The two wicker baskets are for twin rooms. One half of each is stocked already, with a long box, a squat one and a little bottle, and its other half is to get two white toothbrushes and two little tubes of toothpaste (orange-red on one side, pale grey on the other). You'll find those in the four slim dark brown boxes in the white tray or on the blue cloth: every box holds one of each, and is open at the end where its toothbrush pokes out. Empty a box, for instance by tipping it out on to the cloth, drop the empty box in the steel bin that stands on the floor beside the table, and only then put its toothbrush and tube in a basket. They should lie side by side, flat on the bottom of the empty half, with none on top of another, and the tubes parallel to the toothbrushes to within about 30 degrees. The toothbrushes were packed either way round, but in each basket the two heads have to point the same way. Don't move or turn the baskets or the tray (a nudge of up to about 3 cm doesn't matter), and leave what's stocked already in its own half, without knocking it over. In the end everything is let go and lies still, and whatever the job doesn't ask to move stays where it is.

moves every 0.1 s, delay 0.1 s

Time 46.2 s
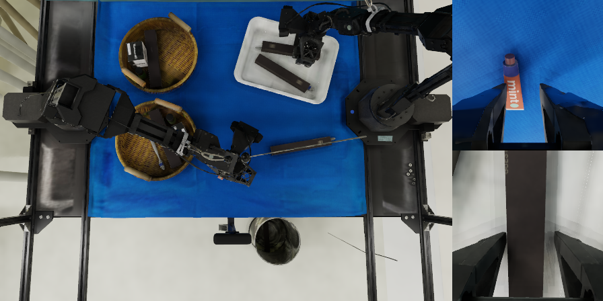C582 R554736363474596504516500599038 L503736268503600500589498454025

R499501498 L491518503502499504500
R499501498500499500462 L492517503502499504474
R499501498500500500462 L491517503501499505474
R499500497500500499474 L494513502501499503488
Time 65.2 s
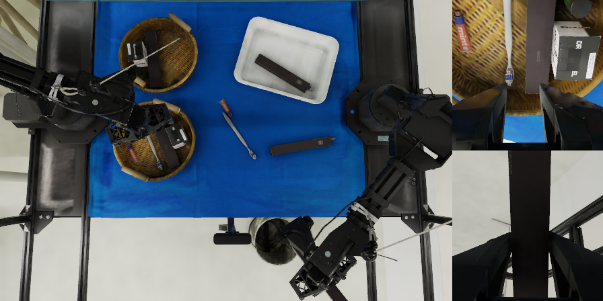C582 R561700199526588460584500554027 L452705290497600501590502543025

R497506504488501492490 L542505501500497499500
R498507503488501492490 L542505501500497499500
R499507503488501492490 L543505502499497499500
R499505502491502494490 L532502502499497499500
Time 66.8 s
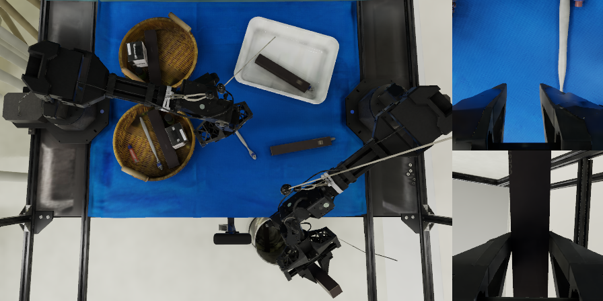C582 R560701200544551426584504554027 L499716293497600501585502553025

R499515504500501495490 L523520501500496498500
R499514503501501496490 L517519500500496498500
R500514503501501497490 L515514500500497497500
R500515503502500497490 L511505501499498497500
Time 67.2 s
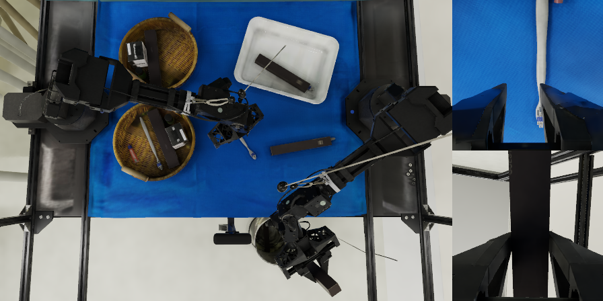C582 R559702200545549425585503553027 L506725294496600501583503556025

R499511502501500497514 L508503501499498497500
R499507501501500498513 L507501500499498497500
R499502501500501499511 L507503500499498498500
L506500500
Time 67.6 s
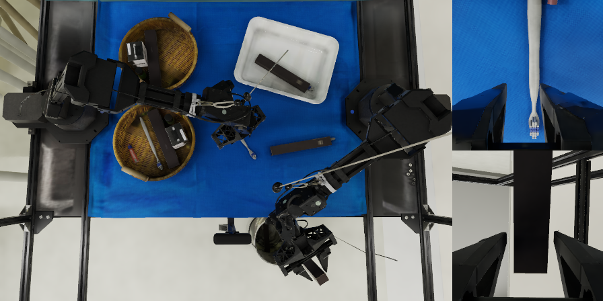C582 R559705200546549426585500553038 L508730294496600501583503556025

L506499500500498497500
L506498500500498497500
L505499500
L504496499
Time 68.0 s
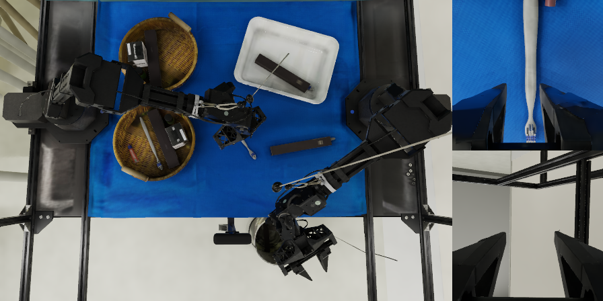C582 R559705200546548426585500553038 L509734294496600501582503557025

L505495499
L505493499499499497500
L504492499499499497500
L503492500
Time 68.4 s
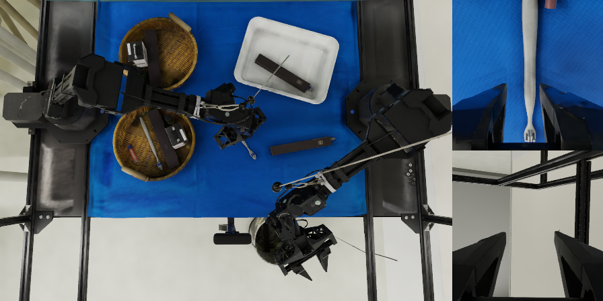C582 R559705201546549426585500553038 L509735294496600501582503557025

L502492499
L502492500
L502491500
L502491500
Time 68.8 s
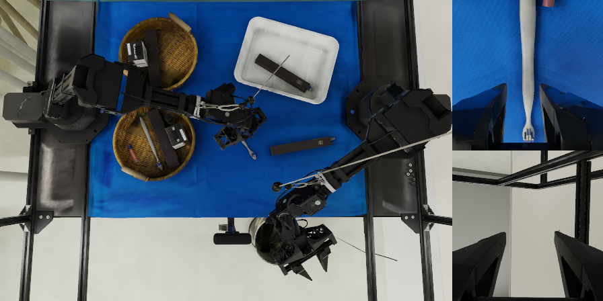C582 R559705201546548426585500553038 L510735294497600501582502557025

L502492500
L501492499
L502492500
L502492500
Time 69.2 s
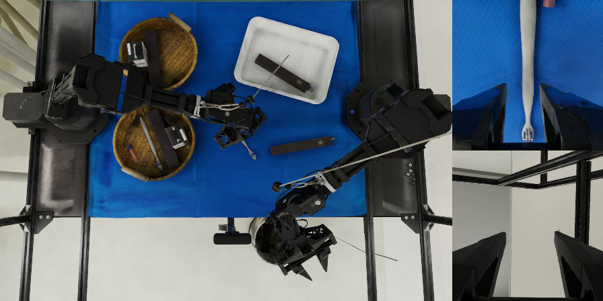C582 R559705201546548426585500553038 L510735294497600500582502558025

L501495500
L500498500
L500498500
hold
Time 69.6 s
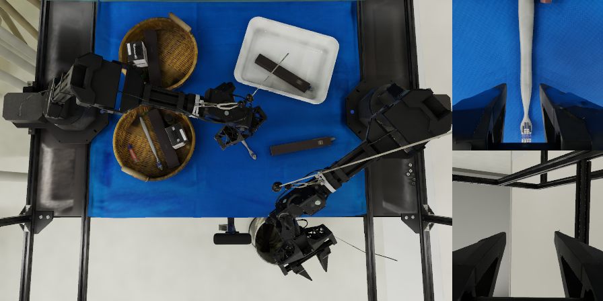C582 R559705201546548426585500553038 L510733294498600500582501558025

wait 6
L500504500
L501508501
L501516501
L501524502
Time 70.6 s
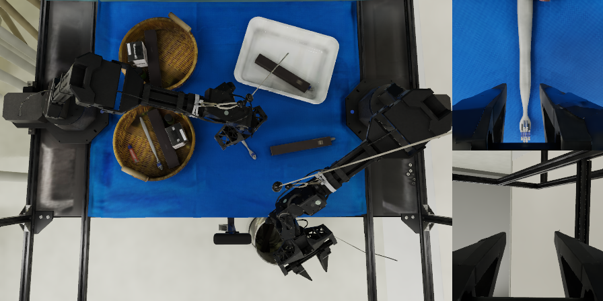C582 R559705201546548426585500553038 L511733294500600500582500558025

L499526501
L497526501
L497520501501501503500
L497516501
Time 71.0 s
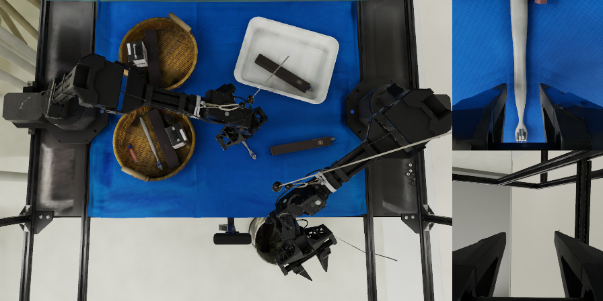C582 R559705201546548426585500553038 L511737294501600500581499558025

L497514501
L497513500
L497512501500501502474
L497512500500501502474
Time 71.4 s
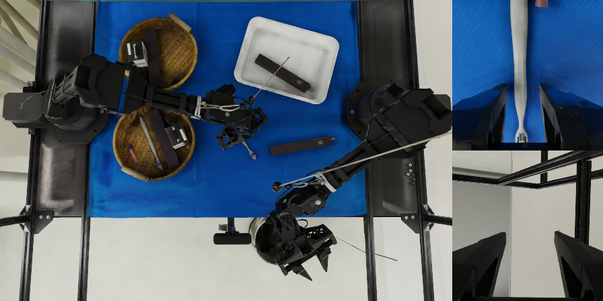C582 R559705201546548426585500553039 L511738294500600500581500558019

L498510501500501502488
L497510500500501502492
L498509500500501502492
L499509501500500501492
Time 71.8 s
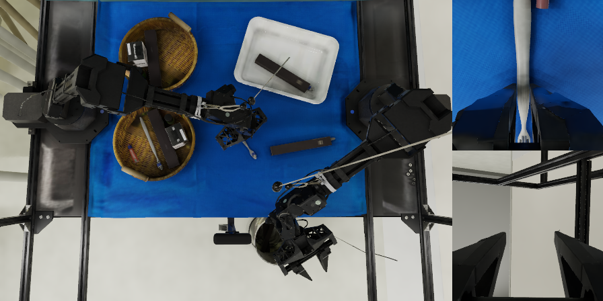C582 R559705201546548426585500553039 L511738294500600500582500558009

L498508501
L498509500
L498506500
L498503500
L498489501
L498473501
L500460500
L505447499
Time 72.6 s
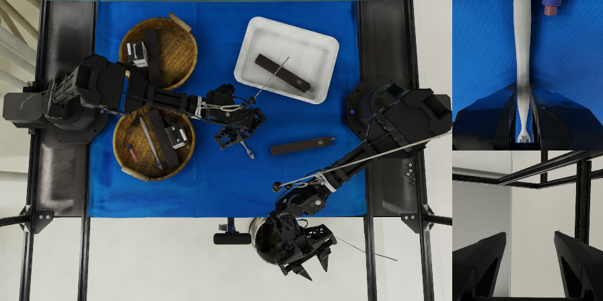C582 R559705201546548426585500553039 L509737294496600501582503558009

L507454499500500496492
L506466499500500496492
L505478499499500497492
L505483500499500497492
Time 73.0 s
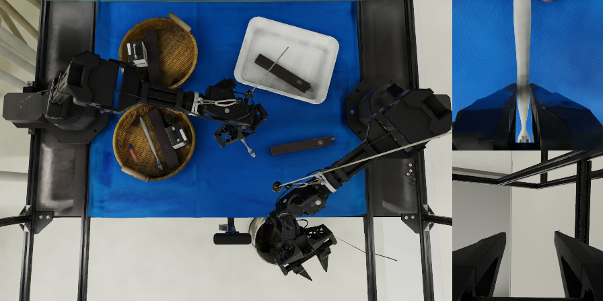C582 R559705201546548426585500553039 L509728295495600501582504558009

L506484499499500496492
L505484499500500496492
L505484499500500496492
L505488500500500497492
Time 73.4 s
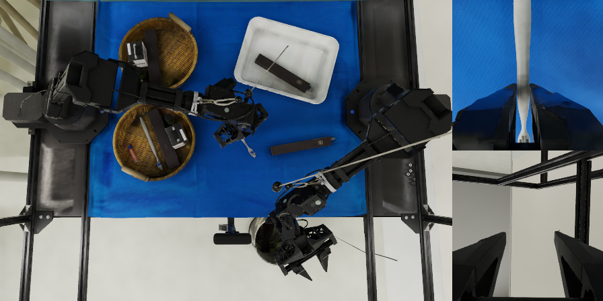C582 R559705201546548426585500553039 L509726294496600501582503558009

L503493499
L501497500
hold
hold
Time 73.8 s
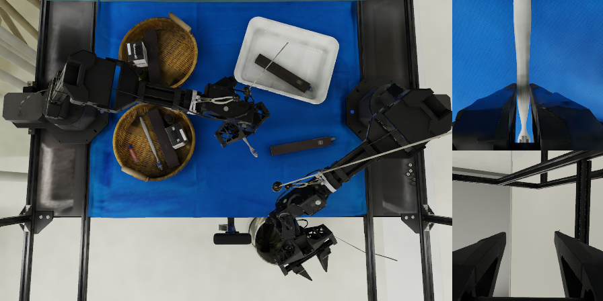C582 R559705201546548426585500553039 L510724294498600501582501557009

hold
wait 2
L495494499500501500492
L490487498
L480479497500503500492
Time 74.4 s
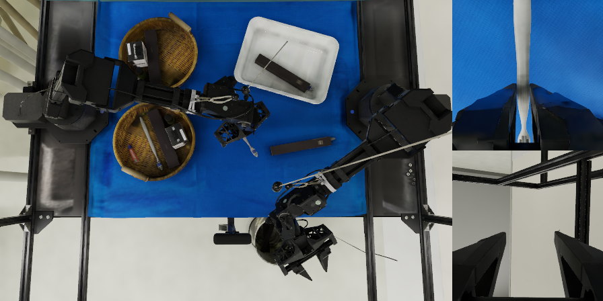C582 R559705201546548426585500553039 L510722294499600501582501557009

L472475496500503501492
L471476496500504502492
L466484494500504502492
L460491492500505502492
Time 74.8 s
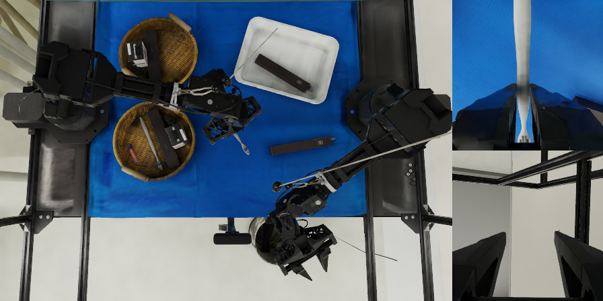C582 R559705201546548426585500553039 L501711295500600500583500556009

L457494492500505502492
L455500492500505502492
L455504492500505502492
L455508492500505502492
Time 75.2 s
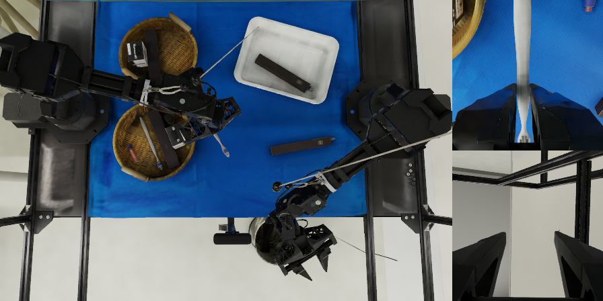C582 R559705201546548426585500553039 L489707293500600500585500553009

L466508493500504502492
L466509493500504503492
L461511494500504503492
L456510493500504503492
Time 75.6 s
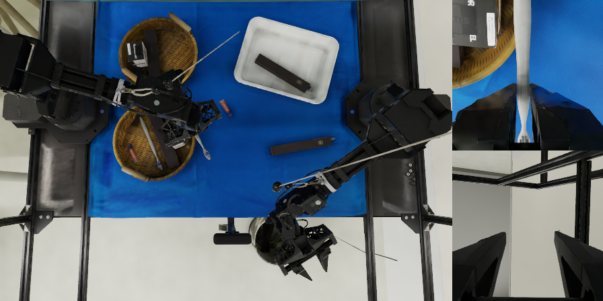C582 R559705201546548426585500553039 L475707291501600500587499549009

L465510493501503503492
L465510494501503503492
L461511495501503504492
L456511495501503504492
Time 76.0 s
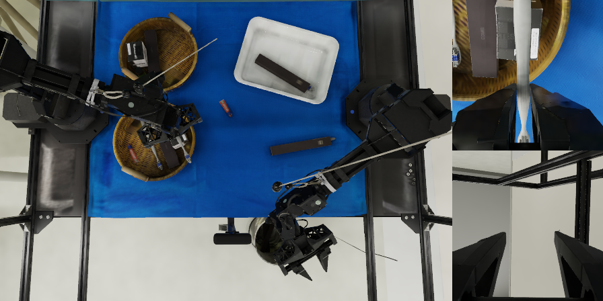C582 R559705201546548426585500553039 L465706289502600500589499546009

L465512496501502504492
L465512495501503504492
L461513495501503504492
L455512494501504504492
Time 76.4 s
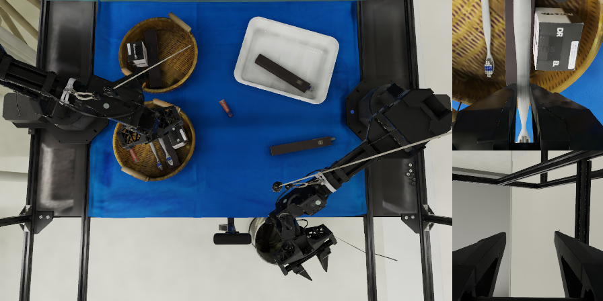C582 R559705201546548426585500553039 L454706288502600500590498544009

L467512496501503504492
L471521497501502504492
L470530497501502504492
L476541497502502505492
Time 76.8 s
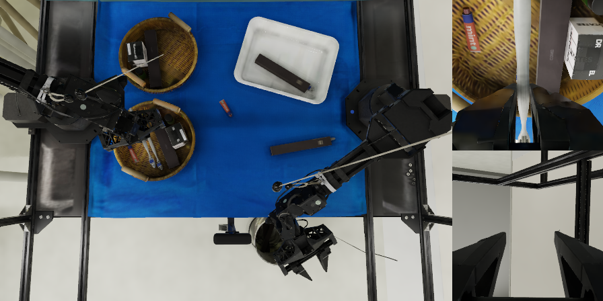C582 R559705201546548426585500553039 L443708287503600499591498542009

L485549498502501505492
L492548500502500505492
L493550501502500505492
L492552501502501506492
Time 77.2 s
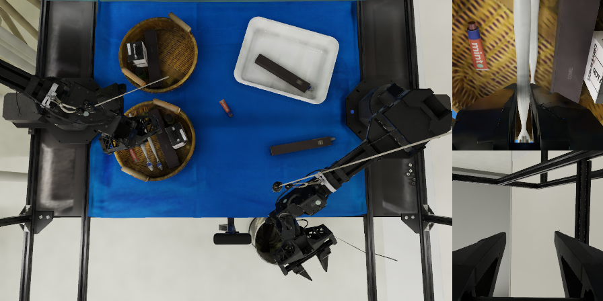C582 R559705201546548426585500553039 L440720285504600499591497541009

L491546501503501506492
L490537502503501505492
L490532502502501505492
L489525503502500506492
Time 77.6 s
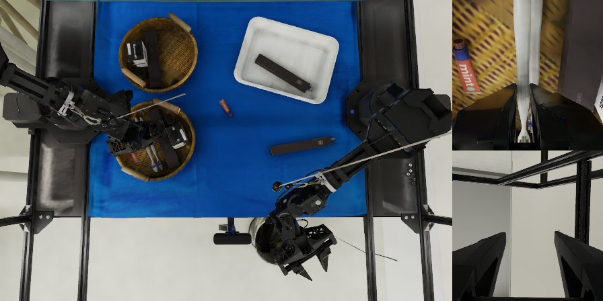C582 R559705201546548426585500553039 L441731285504600499591497540009

L489519503503500506492
L488515503503500506492
L488514503503500506492
R500501505502498501500 L489513503502501506492
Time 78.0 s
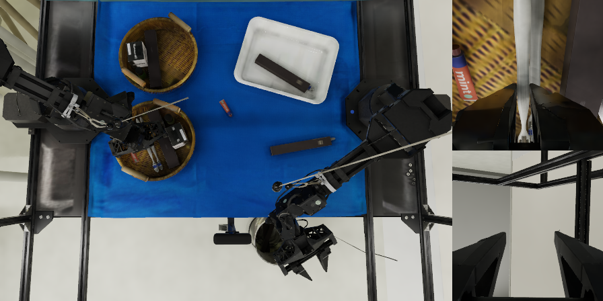C582 R559705201546548426585500553039 L441732285504600499591497541009

R500502510503495502500 L489513503502501506492
R499503524507490505500 L491510502502501504514
R497503535509487507500 L494506502501501502506
R495503542510486509508 L497498501
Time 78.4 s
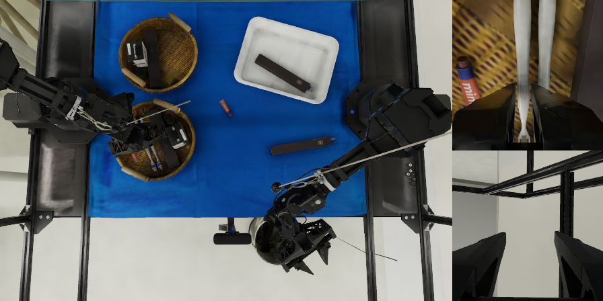C582 R560707208551556435579499562039 L439735286499600500592501540017

R496504543511485510508 L499491500
R497501530507489508500 L500490500
R498501528506489507500 L503477499
R497503531507487508500 L504464498
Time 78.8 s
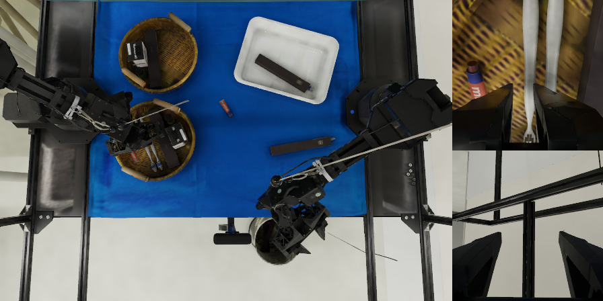C582 R559708219554566447570499571046 L437734286497600501592502540015

R496503529507489508500 L506463497
R495502530506489509500 L509461499
R496502532506488509500 L512458501
R497503531506489508500 L513460502
